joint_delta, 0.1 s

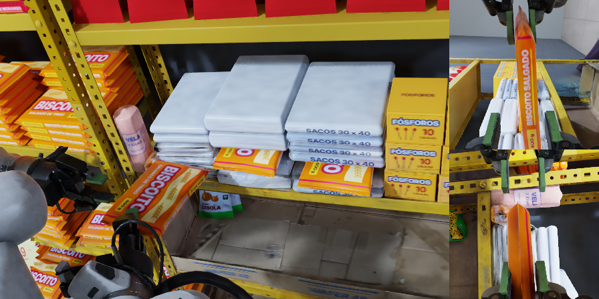R joints -17 -68 74 -138 -26 179 4, 290 256 401, 92 38 -10, 11 -1 99, 25. L joints 8 7 37 -117 -58 46 -136, 371 360 397, -14 -99 1, -10 1 -100, 44. Camera -251 -203 1042, 72 33 -62, 25 -95 -20

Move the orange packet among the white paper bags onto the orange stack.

R502499497500500499499475 L499497500498500503497499
